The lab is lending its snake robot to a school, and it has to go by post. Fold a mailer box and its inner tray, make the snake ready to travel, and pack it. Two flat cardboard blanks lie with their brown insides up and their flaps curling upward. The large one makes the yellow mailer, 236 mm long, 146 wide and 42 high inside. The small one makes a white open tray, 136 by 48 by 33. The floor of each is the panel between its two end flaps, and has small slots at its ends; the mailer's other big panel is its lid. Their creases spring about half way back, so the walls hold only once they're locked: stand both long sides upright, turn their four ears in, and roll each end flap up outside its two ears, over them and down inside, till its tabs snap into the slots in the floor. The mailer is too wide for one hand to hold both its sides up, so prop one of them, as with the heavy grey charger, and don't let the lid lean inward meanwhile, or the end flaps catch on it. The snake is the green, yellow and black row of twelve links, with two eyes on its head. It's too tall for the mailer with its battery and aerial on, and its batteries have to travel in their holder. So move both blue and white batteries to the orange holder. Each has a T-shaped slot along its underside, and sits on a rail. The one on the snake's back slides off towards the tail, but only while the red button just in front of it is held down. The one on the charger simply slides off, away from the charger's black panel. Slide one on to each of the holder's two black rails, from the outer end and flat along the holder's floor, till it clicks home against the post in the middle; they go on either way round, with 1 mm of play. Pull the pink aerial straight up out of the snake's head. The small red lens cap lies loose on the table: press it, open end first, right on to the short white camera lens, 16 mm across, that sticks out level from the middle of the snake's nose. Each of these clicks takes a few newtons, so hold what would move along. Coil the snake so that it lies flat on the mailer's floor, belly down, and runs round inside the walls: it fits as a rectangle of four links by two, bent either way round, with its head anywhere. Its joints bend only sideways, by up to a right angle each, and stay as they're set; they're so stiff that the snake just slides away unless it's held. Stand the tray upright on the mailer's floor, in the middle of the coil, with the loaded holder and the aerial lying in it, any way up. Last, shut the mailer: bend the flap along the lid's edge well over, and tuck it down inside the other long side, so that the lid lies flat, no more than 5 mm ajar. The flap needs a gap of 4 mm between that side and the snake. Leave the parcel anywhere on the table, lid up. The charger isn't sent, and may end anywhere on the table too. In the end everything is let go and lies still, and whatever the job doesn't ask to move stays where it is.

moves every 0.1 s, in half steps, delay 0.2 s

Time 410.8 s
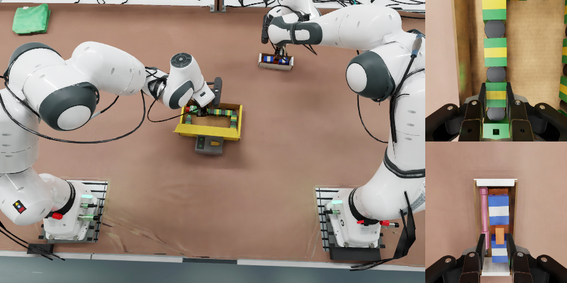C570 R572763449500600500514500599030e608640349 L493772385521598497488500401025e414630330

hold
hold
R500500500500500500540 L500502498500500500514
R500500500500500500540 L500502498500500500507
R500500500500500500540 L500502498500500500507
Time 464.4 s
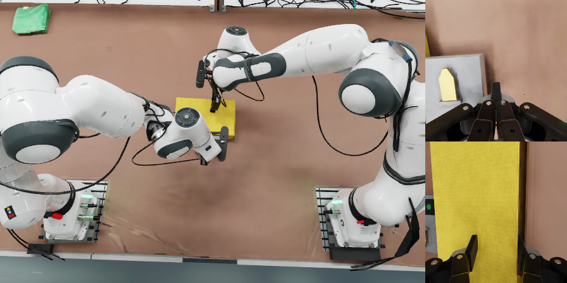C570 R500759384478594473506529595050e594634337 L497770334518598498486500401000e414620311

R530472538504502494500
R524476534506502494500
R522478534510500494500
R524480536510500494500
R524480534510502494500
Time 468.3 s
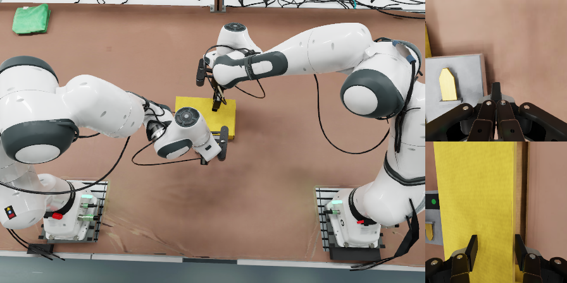C570 R501757383482594472508530595050e594633336 L497770334518598498487500401000e414620311

R486506466482500506500
R486506472482500506500
R486506478482498506500
R486506482484498504500
R484506488484498506500
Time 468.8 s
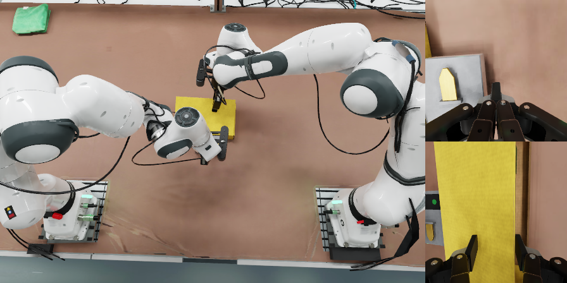C570 R502757383482594471508531595050e594633337 L497770334518598498486500401000e414620311

R484506490486498506500
R484506490486498506500
R484504490486498506500
R484504490488498506500
R484504488488498508500
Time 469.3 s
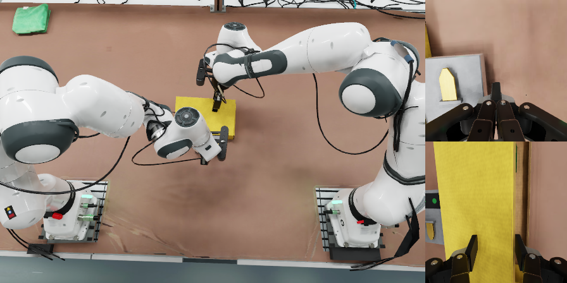C570 R502758383483594469508532594050e594634337 L497770334518598498486500401000e414620311

R484504488488498508500
R484504488488498508500
R484504488490498508500
R484502488492498506500
R484500488494498504500
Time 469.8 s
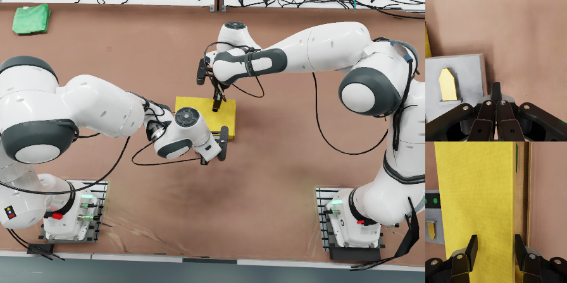C570 R502758383482593467508535593050e594635338 L497770334518598498486500401000e414620311

R484498488
R484496488
R490496494
hold
R502500504
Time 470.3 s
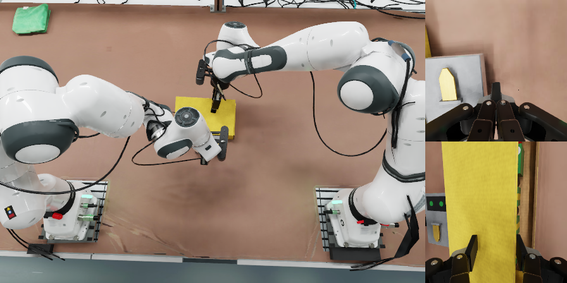C570 R500758381480591463506539592050e594637340 L497770334518598498486500401000e414620311

R502500504
R502500504
R502500504
R502500504
R502500504
R502500504
R502500504
R502500504
R502510508
R502518512
R502524514506502500500
R502530516508502500500
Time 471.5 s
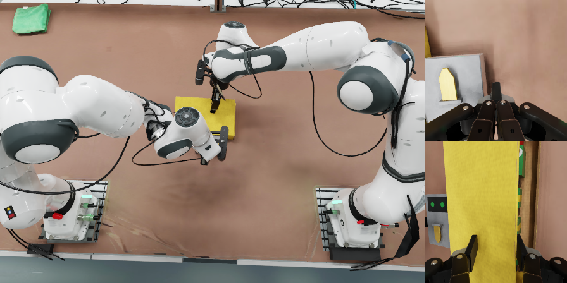C570 R500758381480591463506539592050e594637340 L497770334518598498486500401000e414620311

R502534522518502500500
R502538526530502498500
R504532524526502498500
R510522518520500498500
R514520528520502498500
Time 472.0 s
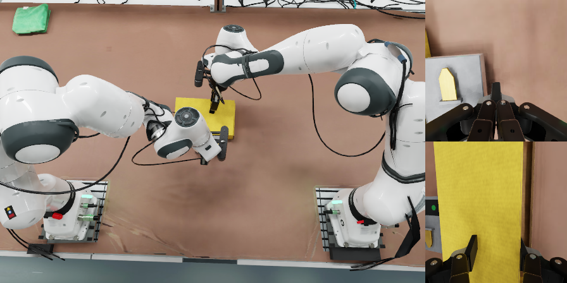C570 R498761382480593469506533594051e592637339 L497770334518598498486500401000e414620311

R516522538520502496500
R516522538520502496500
R516522548522502496500
R518522554522502496500
R518524558522502496500
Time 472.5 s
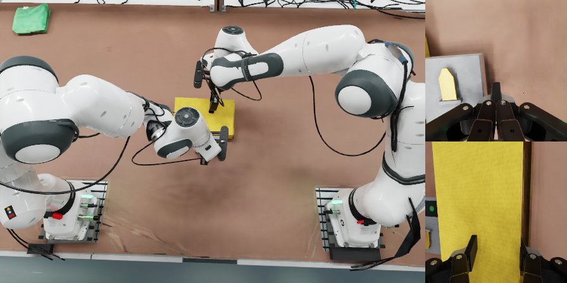C570 R498760383480594472506530595050e592636337 L497770334518598498486500401000e414620311

R520526564524504496500
R522528568524504496500
R522530572524504496500
R522532574524504498500
R524532572524504498500
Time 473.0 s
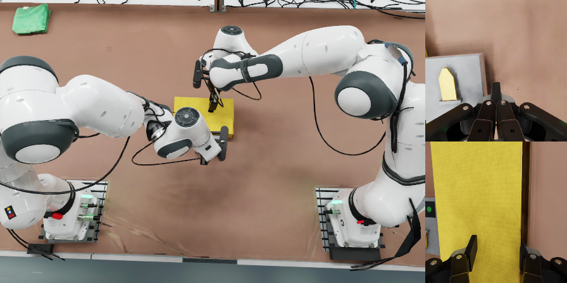C570 R497759384481595474505528596051e591635337 L497770334518598498486500401000e414620311

R524532568522504498500
R524532564522504496500
R524532562520504496500
R526534562520504496500
R526534562520504496500
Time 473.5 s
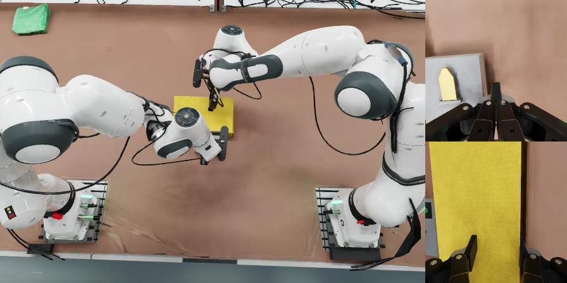C570 R497759385480595476505526596051e591635337 L497770334518598498486500401000e414620311

R526534562520504496500
R524534562520504496500
R526532562520504496500
R526532562520504496500
R524534562520504496500
R526532562520504496500
R526532562520504496500
R500500500500500500500
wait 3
R504502504
R514492508496502498500
R522480514492504498500
R526474520492504498500
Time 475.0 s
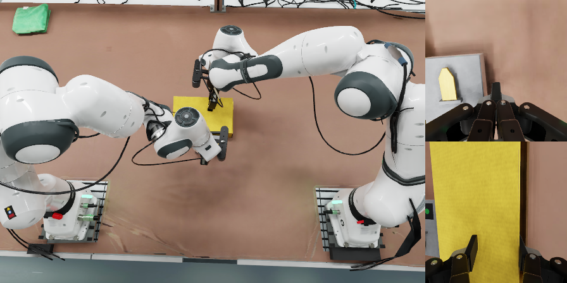C570 R497759384480595475505526596050e591635337 L497770334518598498486500401000e414620311

R530472526492504496500
R526476530496504498500
R520480528500502498500
R516484528504502498500
R514486526
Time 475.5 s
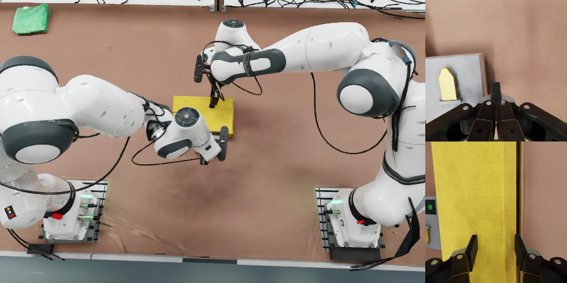C570 R499756387480594473507529596050e593635338 L497770334518598498486500401000e414620311

R516488528506500498500
R516490526506500496500
R518492522506500496500
R518492522
R518492520
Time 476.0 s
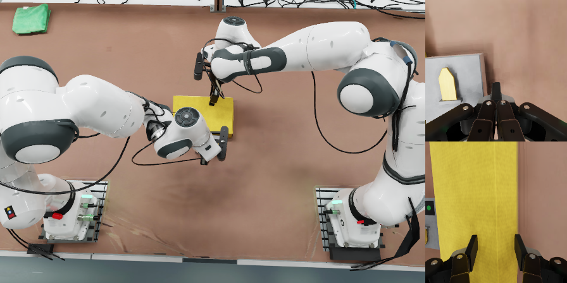C570 R498755389480594474506528596050e593635338 L497770334518598498486500401000e414620311

R518492520
R518494518
R516494512
R512494508
R506496500
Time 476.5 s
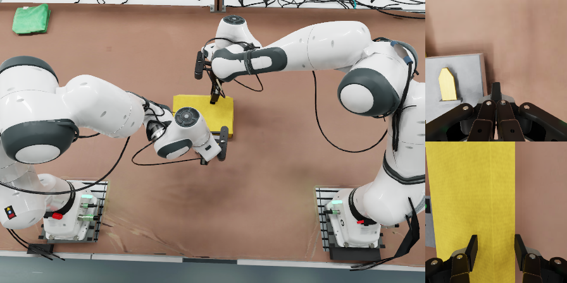C570 R500754391481595476507526596050e593635338 L497770334518598498486500401000e414620311

R504498496
R502500494
R500500494
R500500494
R500502496
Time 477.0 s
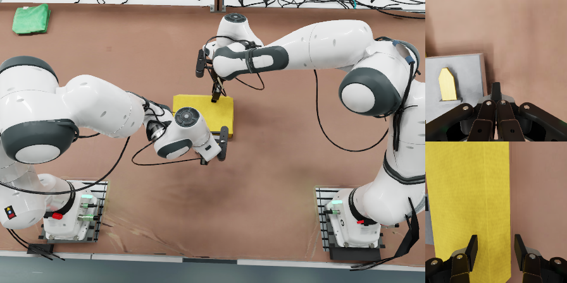C570 R501754392481595476507526596050e594635338 L497770334518598498486500401000e414620311

R500502496
R500502496
R500502496
R500502496
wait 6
R486500502500498502500
R472500502500494502500
R472502492
R474506486
R480512480496498502500
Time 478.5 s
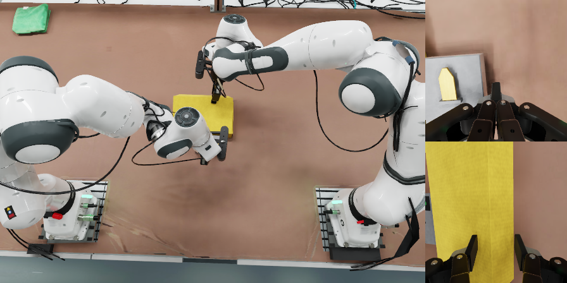C570 R500754390482595476506526596050e594634338 L497770334518598498486500401000e414620311

R486514474492500502500
R486518464490500502500
R486520454486500502500
R486522446482500504500
R484524438480500504500
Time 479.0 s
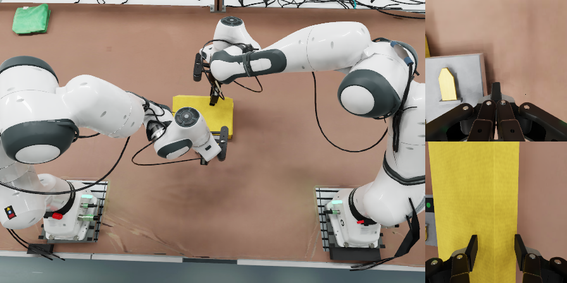C570 R499754388482595475505526596050e593634337 L497770334518598498486500401000e414620311

R484524432476500504500
R484524428474502504500
R484520436476502504500
R484518446480500504500
R486514454482500504500
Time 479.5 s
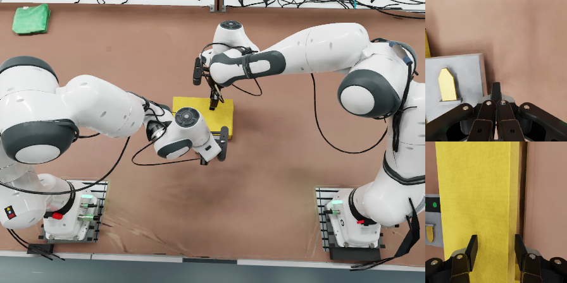C570 R499756383483594471505530595050e593635337 L497770334518598498486500401000e414620311

R486512466482500504500
R486512472482500504500
R486512478482500504500
R486512478482500504500
R486512484484500504500
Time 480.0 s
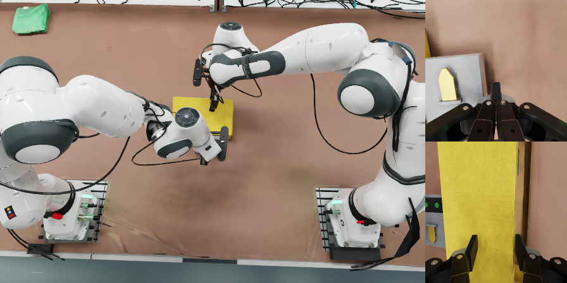C570 R499756383483594471505531595050e593635337 L497770334518598498486500401000e414620311

R486512490484500504500
R486512496484500506500
R486510500486500506500
R486510500486500506500
R484508498488500506500
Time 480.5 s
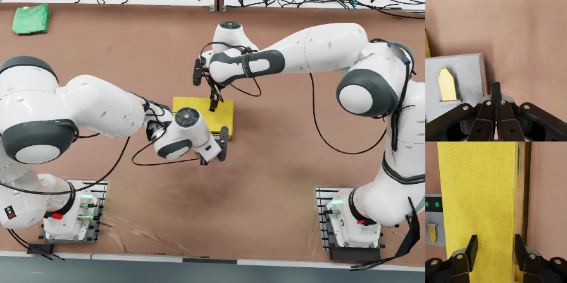C570 R499757383483594469505533594050e592636338 L497770334518598498486500401000e414620311

R484508498488500506500
R484508498490500506500
R484506498490500506500
R484506498490500506500
R484506498490500506500
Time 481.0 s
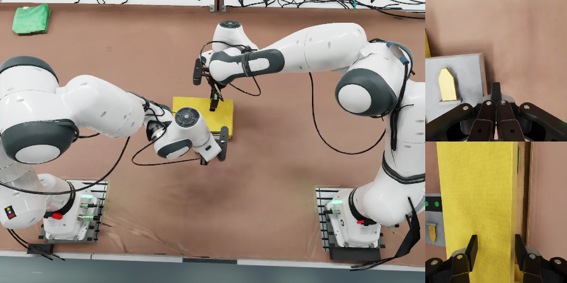C570 R499757383484593468506533594050e592637339 L497770334518598498486500401000e414620311

R484506498492500506500
R484504496496498506500
R484500496
R488498494
R490498494
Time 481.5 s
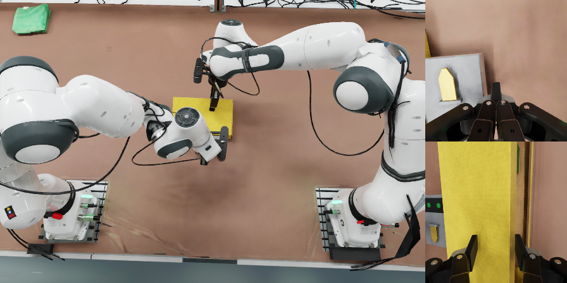C570 R498758383482591463505538592050e593639341 L497770334518598498486500401000e414620311

R492500494
R494500494
R496500496
R496500496
R496500496
R498502496
R500502496
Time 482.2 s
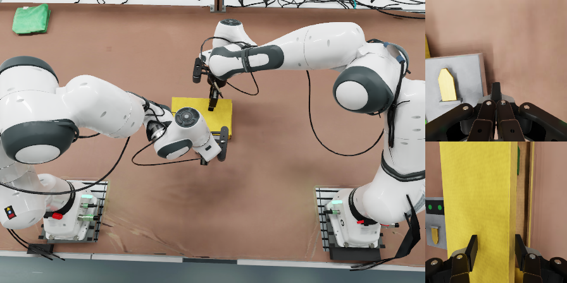C570 R497758383481591463504538592050e593640341 L497770334518598498486500401000e414620311

R500502496
R500502496
R500502496
R502502496
R502502496
R502512498
R502520502
R502526504504500500500
R502534508506500498500
R502538512516500498500
R506536518528500496500
R514526516524500494500
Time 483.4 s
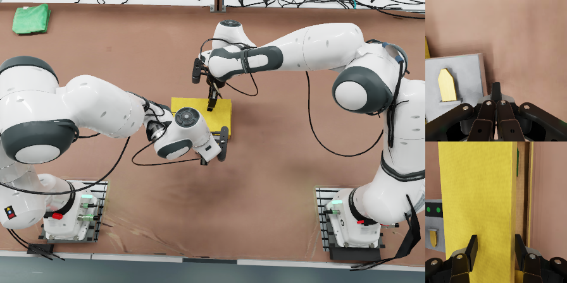C570 R495760383479591465504537593050e592640341 L497770334518598498486500401000e414620311

R522514514518500494500
R528502524516500492500
R530504534516502492500
R530504534516502492500
R530504542518502492500
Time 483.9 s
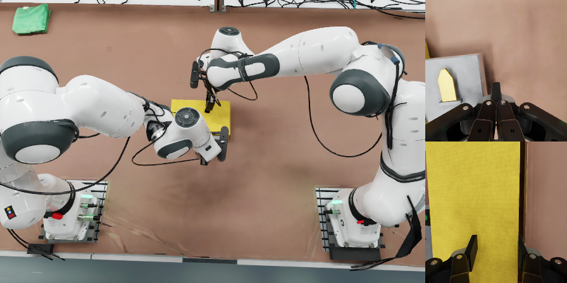C570 R493762384478593471503530595050e591640340 L497770334518598498486500401000e414620311

R532504550520502492500
R532504554520502490500
R536504554518502490500
R536506558518504490500
R538506558518504490500
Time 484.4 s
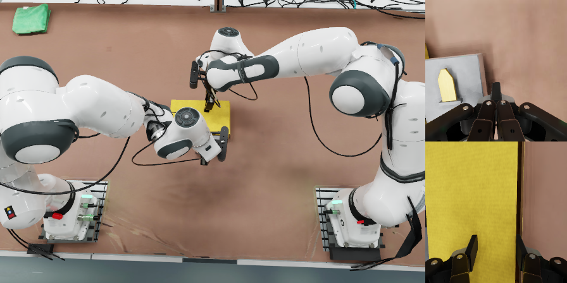C570 R493762386478594475502526597050e590639340 L497770334518598498486500401000e414620311

R536506556516504490500
R536504548514504490500
R536504544512504490500
R534504542510504490500
R534504540510504490500
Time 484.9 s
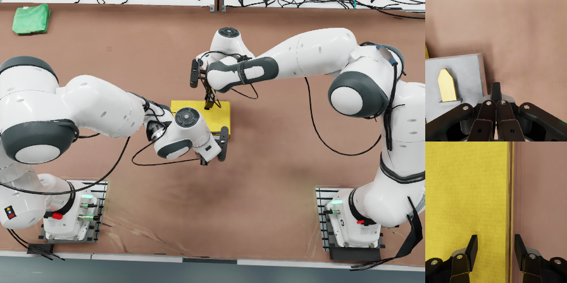C570 R493763389478595478502523597050e590640339 L497770334518598498486500401000e414620311

R534504540510504490500
R534504540510504490500
R530500534508504492500
R518496522506502496500
R508494510
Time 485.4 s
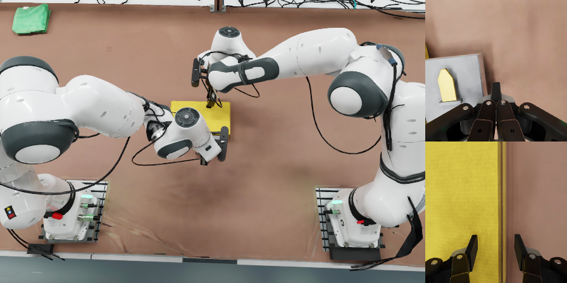C570 R496764392481596482504519598050e590640339 L497770334518598498486500401000e414620311

R502492500
R500492496
R500494496
R502494496
R502496496
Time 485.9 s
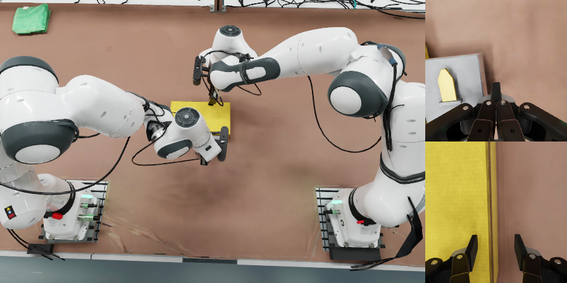C570 R497764394481597484505518598050e590640339 L497770334518598498486500401000e414620311

R504498494
R504500494
R504502494
R504502496
R502500496
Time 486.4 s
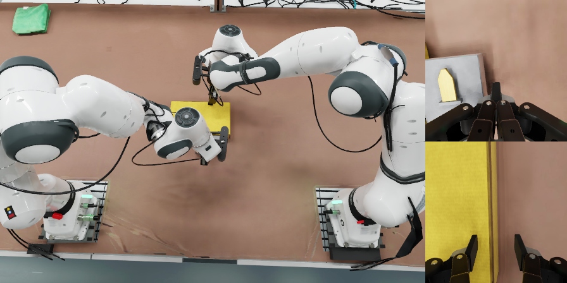C570 R497763394481597484504517598050e590639339 L497770334518598498486500401000e414620311

hold
hold
hold
hold
R500506500
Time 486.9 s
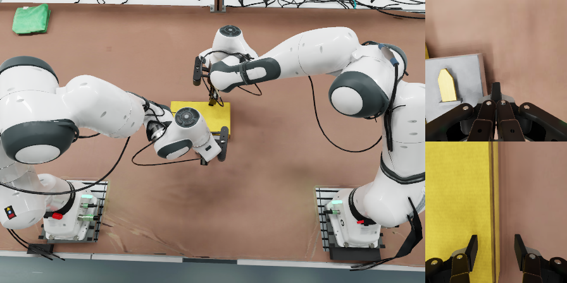C570 R498763393482597484504517598050e590639339 L497770334518598498486500401000e414620311

R500512500
R498514502
R498520502
R496522504
R494524504
R494522504
R494522504
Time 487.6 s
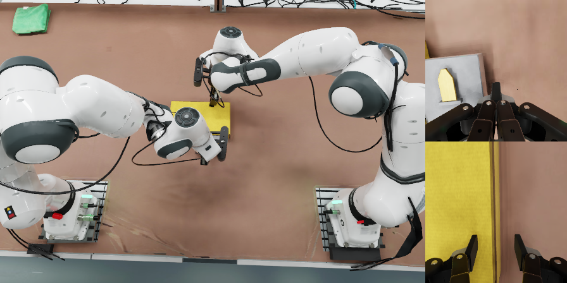C570 R498764393482597484505518598050e590639339 L497770334518598498486500401000e414620311

R494522504
R494522504
R494520504
R494520504
R494518504
R494518504
R494518504
R494518504
R494518504
R494518504
R494518504
R494518504
R494518504
R494518504
R494488504 L500494490
R494458504 L498486480
R494456504 L498486480
R494440504 L498462476
R498432500 L498438474
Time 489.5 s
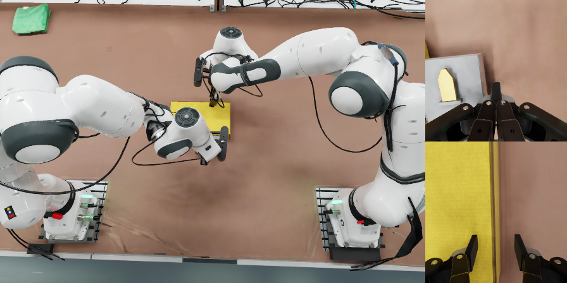C570 R498763394481597484505517598050e590638339 L497770334518598498487500401000e413619310

R514432496 L498420474
R528436492 L496406472
R554440490 L478400470
R578442486494500500500 L460402464
R592440481494500500500 L446406462
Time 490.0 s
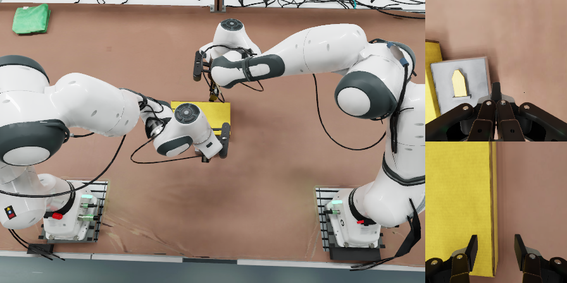C570 R500755395482597486505515599050e593633336 L499761335519598499487501401000e409616308

R574448478494496502500 L450430458496502504500
R574448476494496502500 L446430456496502504500
R578450474494494502500 L446428454494504502500
R586450473494494502500 L442420454494504502500
R568456476494494502500 L450434454496504502500
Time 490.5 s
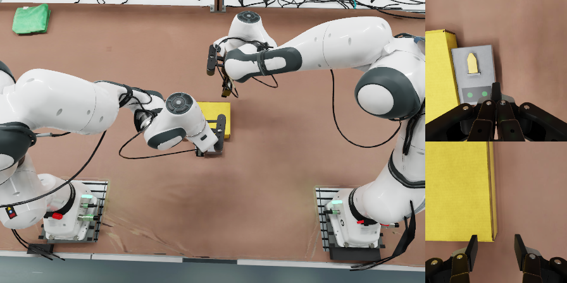C570 R514749396483598486507515599050e600625332 L493749336518598500488502401000e398609303

R572456476494494504500 L462452454
R576456476496494504500 L474472452496504500500
R586454475496494504500 L482486452494504502500
R568460478496494504500 L486492454494504502500
R570460478496494504500 L488492456494504502500
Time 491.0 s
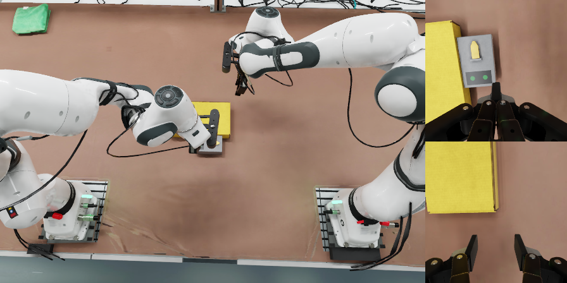C570 R526744395483597485507516598050e606619328 L488741336518598500488503401000e391606299

R564464476496494504500 L490488462
R562466478496494504500 L492488476
R556468478496494504500 L494490488
R548470480496494504500 L496494496
R538474480498494504500
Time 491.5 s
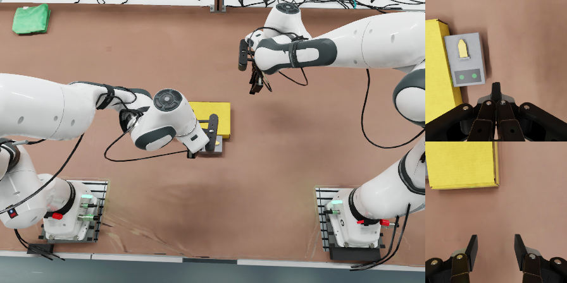C570 R541741394483597485507516598050e612614322 L487740331517598497486500401000e389605297

R530476482498496504500
R524478482498496504500 L504504500
R520478484498494504500 L504504500
R518478486498494504500 L504504502
R518478488498494504500 L504504502
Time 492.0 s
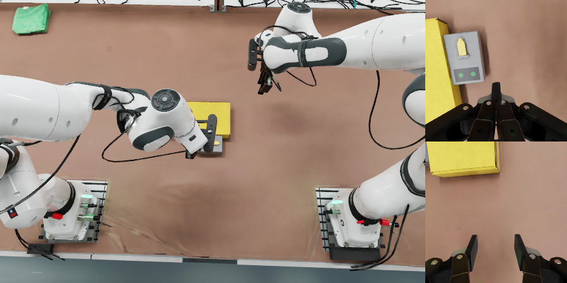C570 R547740393483597485507516598050e614612319 L486740330517598497486500401000e388604296

R518478488498494504500 L504504504
R512478488496494506500 L504504502
R506478488496496506500 L504504502
R502478488496496504500 L504504502
R500480488498494504500 L504504502
